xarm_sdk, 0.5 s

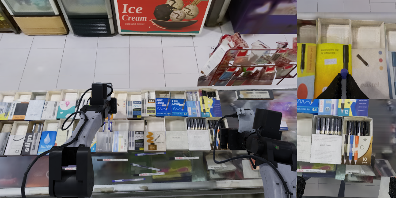R 272 -271 225, 47 2 -88, 0 -100 -2, 93. L 485 205 87, 58 -3 -82, -3 -100 2, 7. Camera 40 48 934, 48 -3 -88, -4 -100 1
right.set_servo_cartesian([272.1, -271.1, 224.5, -178.5, -28.3, -0.6])
right.set_gripper_position(844)
left.set_servo_cartesian([485.1, 205.4, 87.3, 178.8, -35.4, -1.0])
left.set_gripper_position(67)

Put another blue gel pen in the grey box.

right.set_servo_cartesian([272.0, -271.1, 224.5, -178.6, -28.2, -0.6])
right.set_gripper_position(850)
left.set_servo_cartesian([493.1, 211.7, 92.2, 180.0, -35.8, 0.8])
left.set_gripper_position(0)
